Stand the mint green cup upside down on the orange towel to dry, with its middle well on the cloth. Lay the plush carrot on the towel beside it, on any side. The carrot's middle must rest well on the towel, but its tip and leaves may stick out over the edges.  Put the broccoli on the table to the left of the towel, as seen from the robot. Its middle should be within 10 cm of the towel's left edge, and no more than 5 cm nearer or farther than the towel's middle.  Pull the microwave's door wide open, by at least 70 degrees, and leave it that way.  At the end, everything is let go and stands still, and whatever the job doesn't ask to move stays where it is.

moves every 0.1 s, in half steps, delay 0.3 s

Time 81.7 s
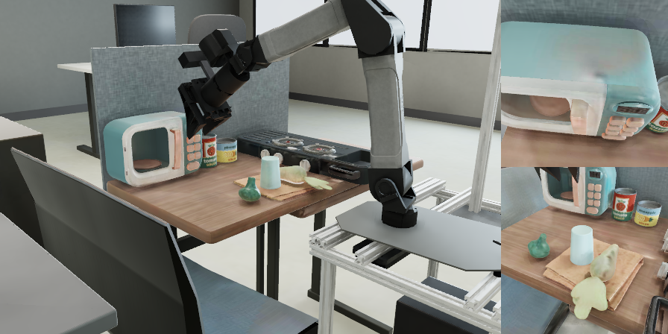C517 R470560518439561551564499577047

R488486499
R492488501
R496494502
hold
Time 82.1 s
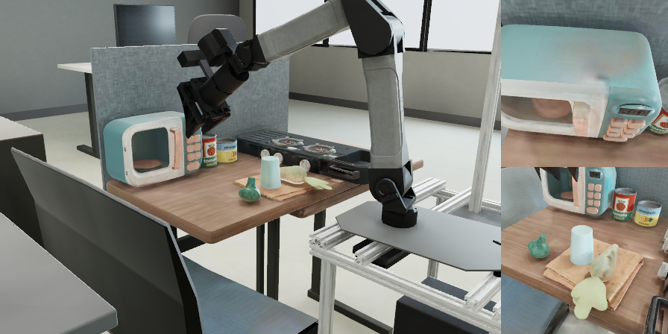C517 R469559517439560552564499577047

hold
hold
hold
hold
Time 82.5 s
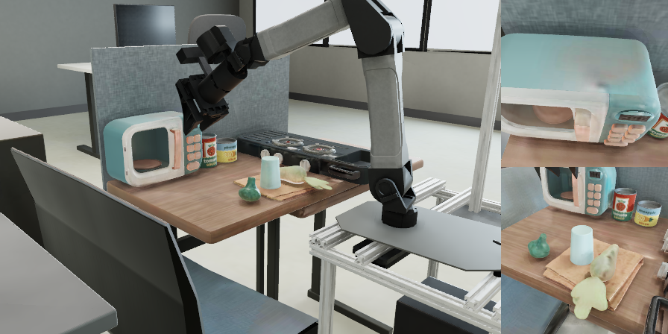C517 R468557518439559553565500576047

hold
R485512509
R468524520
R457532531
R453532534
R463522531
R470508528
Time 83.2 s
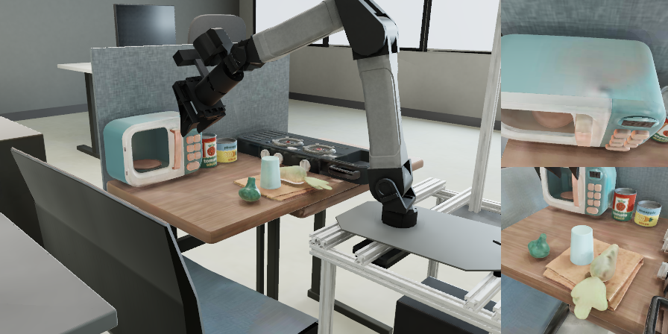C517 R466560519439559553565500576047

R480500522
R484498519
R489500515502500500495
R493504511500500500495
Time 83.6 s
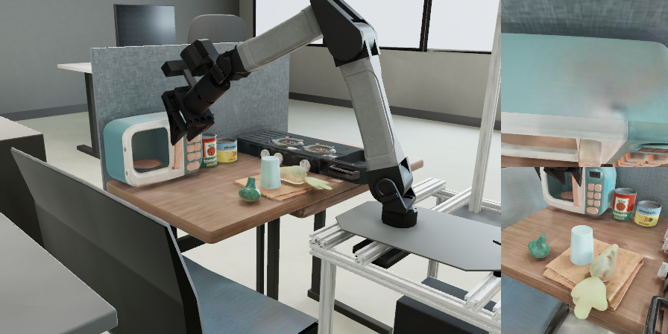C517 R459565523440560552565499576047

R497504510500500500490
R503504508500500498490
R505504508500504498490
R507502511500506500490
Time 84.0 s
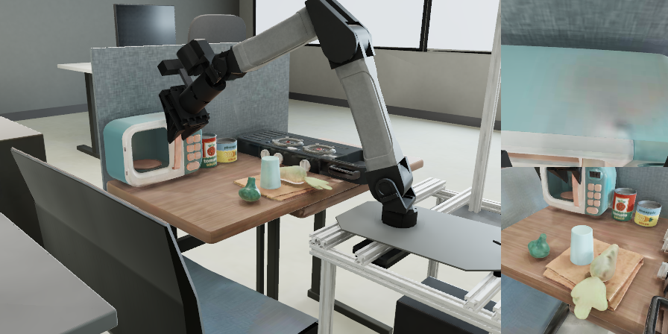C517 R457564525439559553565500576039

R517504509498516500490
R525506508498526500490
R536508497498536498491
R549510486498546496495
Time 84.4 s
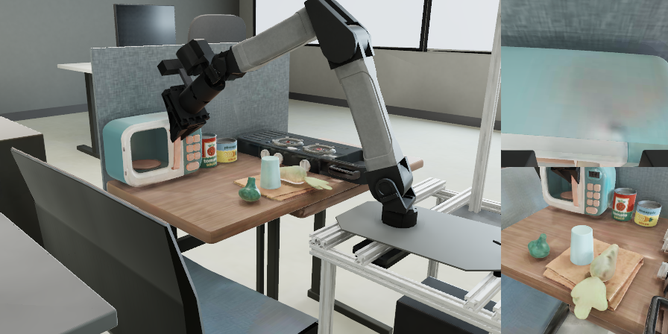C517 R457564525440559554566499575020

R559512471498554496491
R567514459496558494495
R568516451495558492495
R564516447495556492495
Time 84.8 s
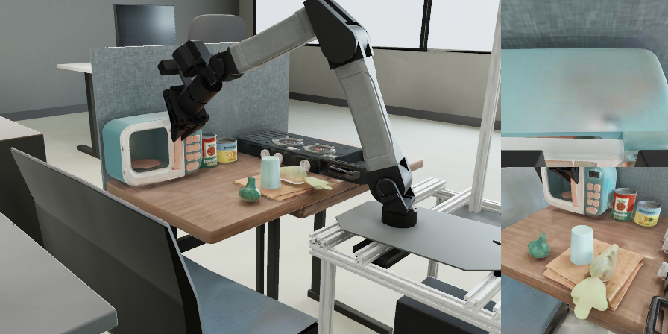C517 R458564524447558562576500565017

R554514446497548492505
R546510448497542492500
R536508457497530492500
R525506464497522492500
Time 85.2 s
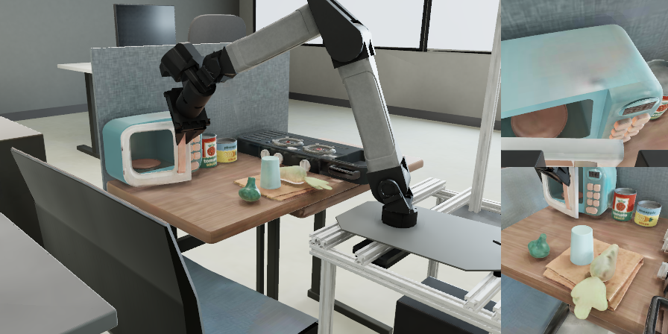C517 R462564517463557573589500545018

R514504475496514494500
R508504481496510496500
R509504487498506496540
R509504489498502496540
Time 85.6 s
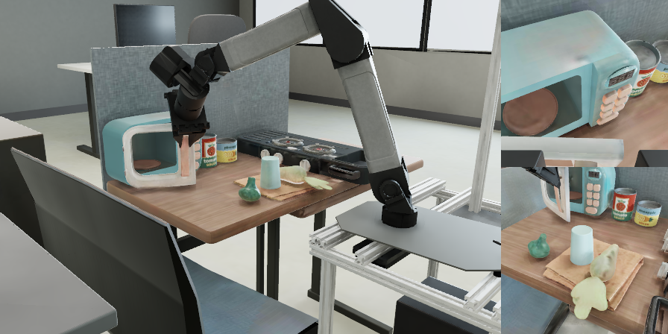C517 R464564511475557578595499531018

R509504489498496496540
R513504491498494494525
R517504491498478494509
R519504487498462494500
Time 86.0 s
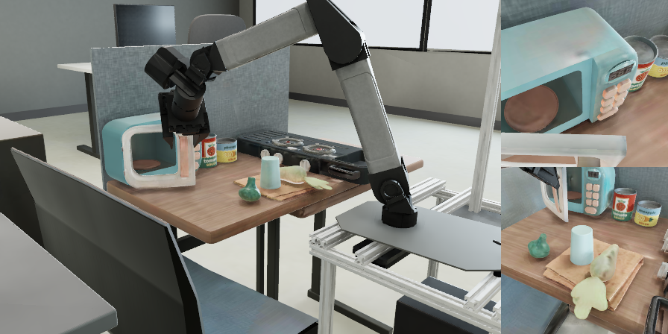C517 R464564509477558578596500529057

R519502487498448496500
R511484491500442502500
R495472508501438508500
R487472517501436508500
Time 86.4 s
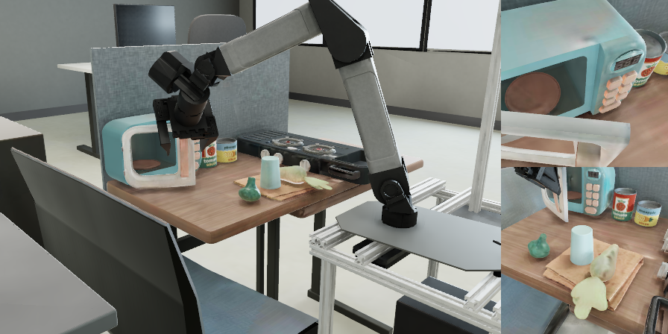C517 R465567506472560575592496538074

R482478521502434506500
R482486519502434504500
R489488511502432502500
R492488503502432502500
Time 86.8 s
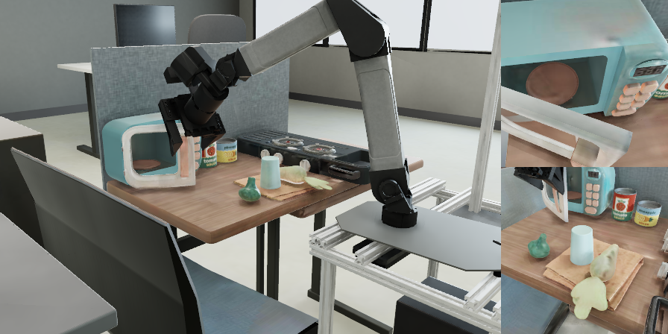C517 R466566508453561564580498560074

R495490492502432502500
R499492482502432502500
R502492476502432502500
R504494474502432502500
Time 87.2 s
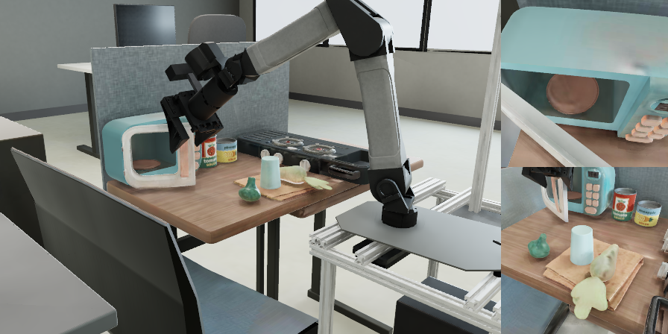C517 R463566512437561548560500580074

R510494449502448502500
R514494423500462502500
R518496419500478500500
R514492405500484500500
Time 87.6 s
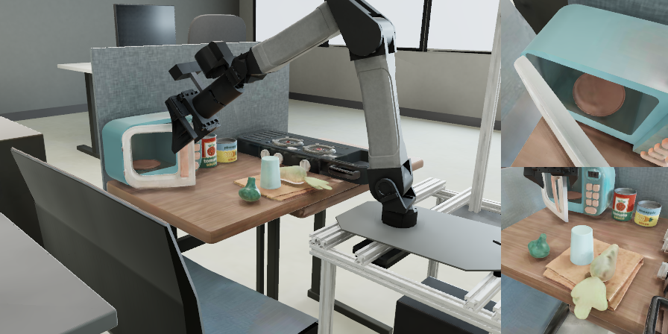C517 R462565511425560528535500594074

R506488404502490502500
R509490414
R503492418
R494490423
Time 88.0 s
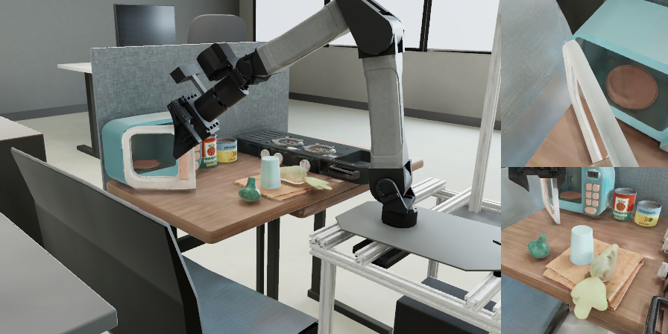C517 R463566500423560518523500597074

R491492433500506504500
R483492432500506504500
R479492434500506504500
R477492440500506502500
